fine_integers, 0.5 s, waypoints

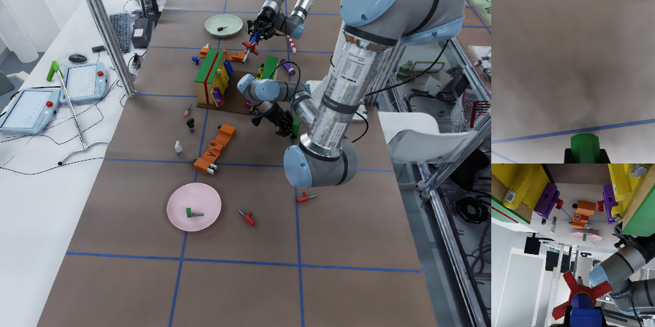R 389 -78 270, 33 92 -19, -94 32 -11, 26. L 207 243 36, -68 20 -71, -28 -96 0, 31. Camera 377 1112 1026, 3 -58 -82, -100 -4 0
38876,-7839,26952,-11384,14347,7963,2634,20705,24335,3565,-27785,3936,11543,3107

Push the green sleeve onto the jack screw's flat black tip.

35849,-8784,27610,-12752,13519,9002,0,21126,24120,7505,-28183,4542,11575,34
